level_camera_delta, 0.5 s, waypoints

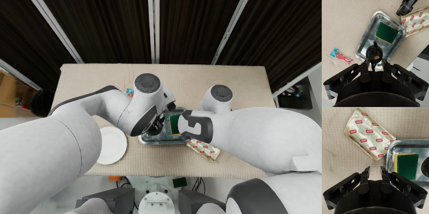R 194 826 246, 0 100 0, -100 0 -6, 34. L -33 740 231, 0 100 0, 53 -1 -85, 40. Camera 876, 0 93 37, 100 0 0

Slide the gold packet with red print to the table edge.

R500499498499501500501 L499448500500500501499
